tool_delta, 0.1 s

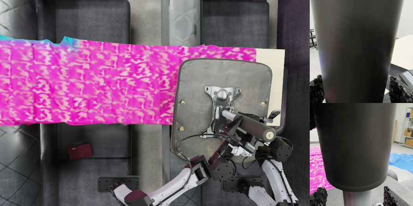R 357 952 -106, -87 -9 49, 49 -5 87, 60. L 360 861 -110, 58 -9 81, 81 10 -58, 66. Camera 1211, 4 100 -4, 100 -4 0

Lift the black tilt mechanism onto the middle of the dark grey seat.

R491502504498500502501 L498495503500500502499
